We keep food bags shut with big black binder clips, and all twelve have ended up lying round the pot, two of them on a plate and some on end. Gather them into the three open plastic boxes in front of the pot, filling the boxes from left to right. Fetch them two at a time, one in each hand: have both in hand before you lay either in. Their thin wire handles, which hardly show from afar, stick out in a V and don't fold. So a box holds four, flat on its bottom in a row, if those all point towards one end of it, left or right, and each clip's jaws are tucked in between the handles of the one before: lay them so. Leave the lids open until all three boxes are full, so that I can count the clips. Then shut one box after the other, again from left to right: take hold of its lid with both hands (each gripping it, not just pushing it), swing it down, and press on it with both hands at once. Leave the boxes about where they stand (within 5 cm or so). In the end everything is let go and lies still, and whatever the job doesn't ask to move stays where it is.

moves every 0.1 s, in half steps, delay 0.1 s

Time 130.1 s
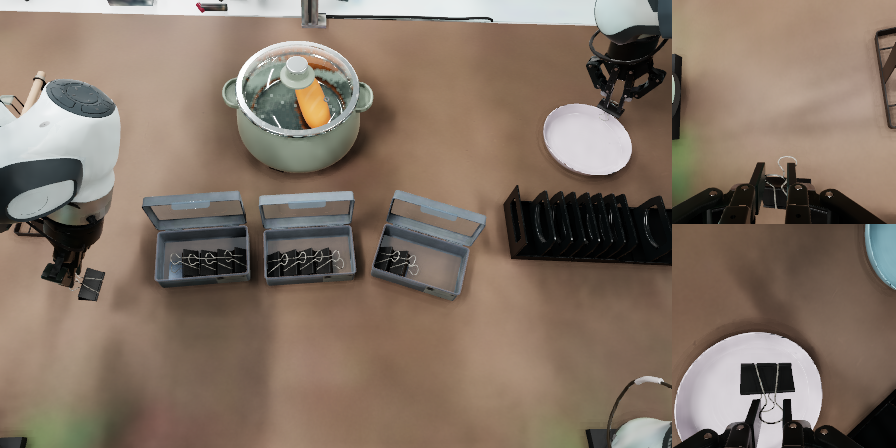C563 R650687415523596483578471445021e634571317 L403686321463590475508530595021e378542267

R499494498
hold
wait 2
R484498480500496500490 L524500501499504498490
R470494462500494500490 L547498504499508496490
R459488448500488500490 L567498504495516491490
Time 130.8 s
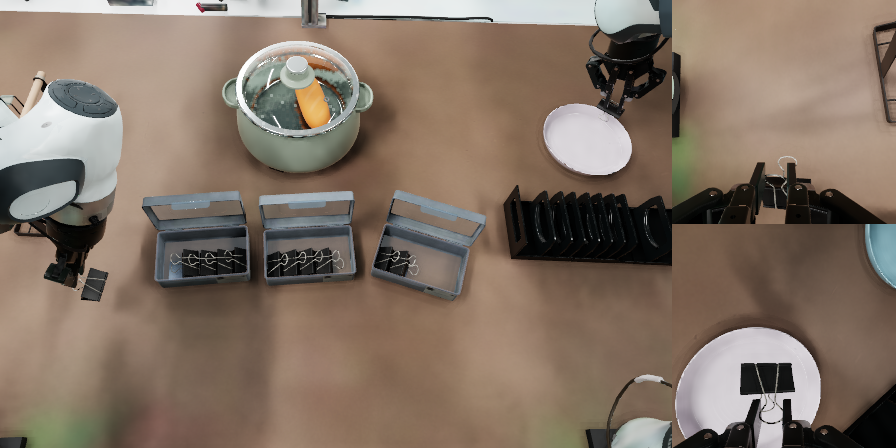C563 R648686413523596483580471447021e634569316 L406685321464590476510530595021e378542267

R461488447500482500490 L567500504493522488490
R461492447498478501490 L563500506492528486490
R461492447500474503490 L561500506493532485490
R472492461500480503490 L561500503493532485490
R483494472500488500490 L559500504493534485490
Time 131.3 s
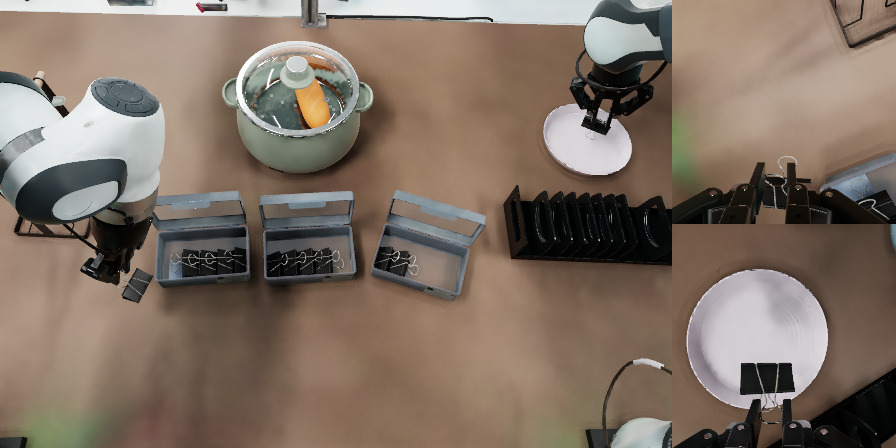C563 R636683399524596486589472464021e631559305 L425685322471593479541532586021e383544269

R488498481499490498490 L559500504493534485490
R482498481500488500490 L561500506493534485490
R487494480500490500490 L558500505495534484490
R492494483500492500490 L559500504496534485490
R497498492 L558502503496534485490
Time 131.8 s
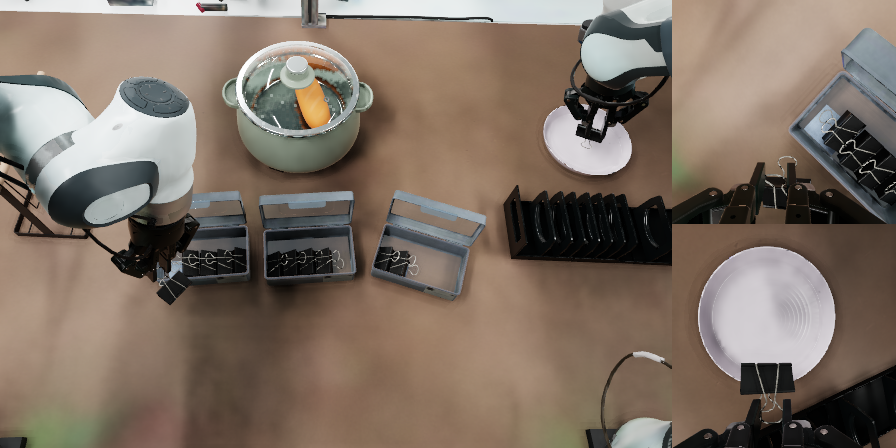C563 R633682394526596488592472473021e630555301 L441684323478596484571527565021e386545271

L559500504496534485490
L559500507497534487490
L558500505497534487490
L562502504499536488490
L559502504499536488490
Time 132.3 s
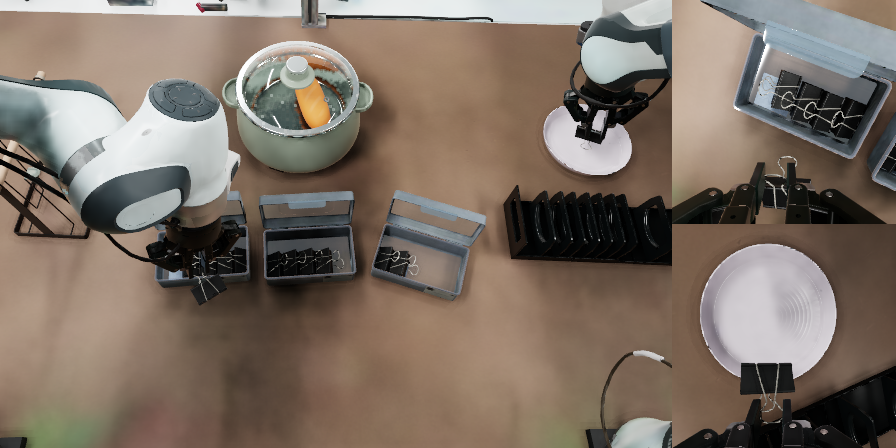C563 R633682394526596488592472473021e630555300 L456684324486598487591518537021e390546273

L561500506500536487490
L559500507500536487490
L558500505501534489490
L559502504501534489490
L561500506501536489490
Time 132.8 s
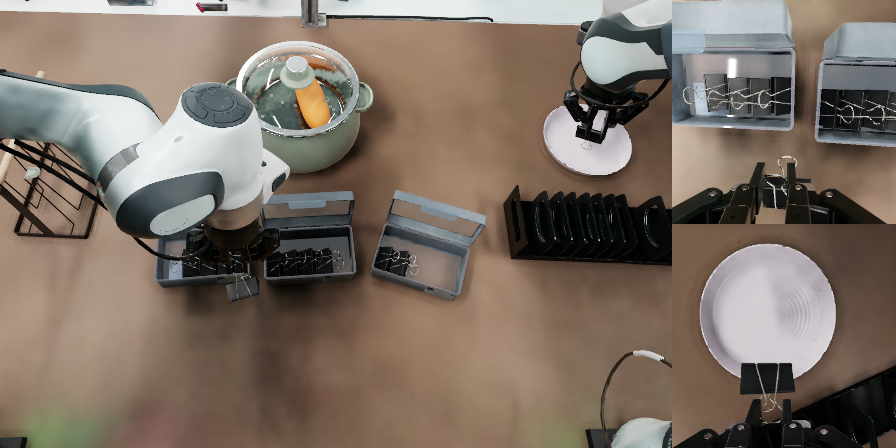C563 R633682394526596488592472473021e630555300 L471684325493599491599507507021e394549276

L559500507503536490490
L559500507504536489490
L558502505504536489490
L556502507505536491490
L559502510505536491490
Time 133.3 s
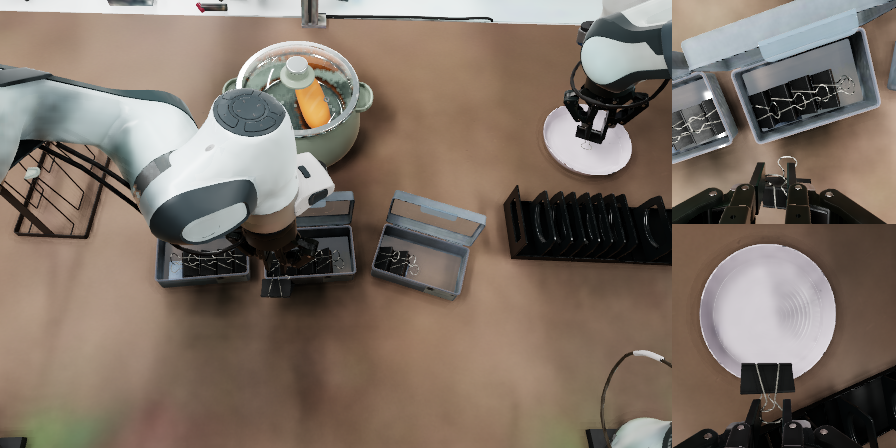C563 R633682394526596488592472473021e630555300 L488683326503600496595496469021e399552280

L562502507505536491490
L559502507507536492490
L559502507507536492490
L558502505508536491490
L559504507508536491490
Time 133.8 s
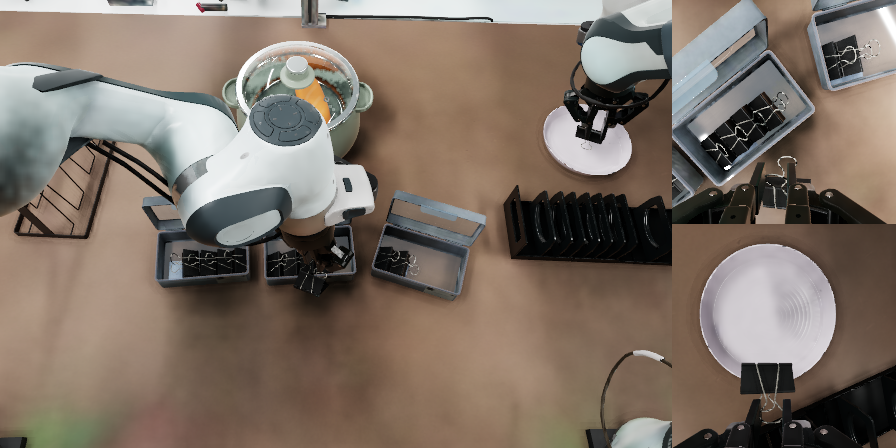C563 R633682394526596488592472473021e630555300 L502683327510600500580492441021e404556284

L558504505509536493490
L561504506511536494490
L561504506511534494490
L561506506511534494490
L559506507511536494490
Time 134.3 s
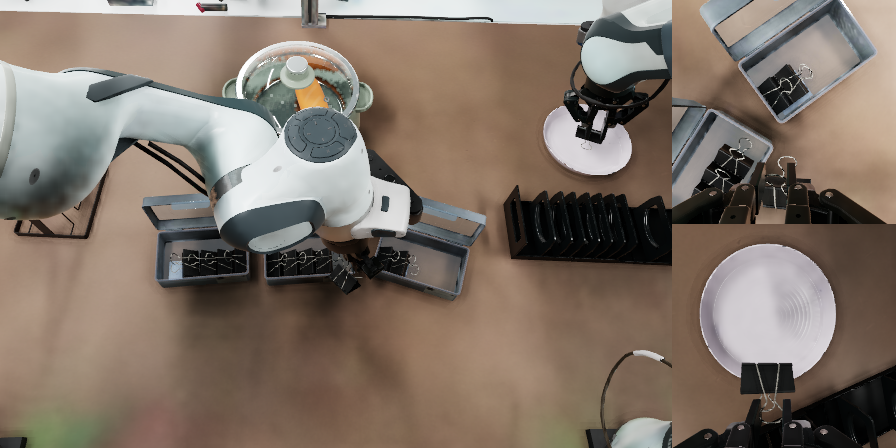C563 R633682394526596488592472473021e630555300 L520683328519598505552494415021e410563288

L559506507512536493490
L561506506512534493490
L559508504513534494490
L559508504515534496490
L561508506515534496490
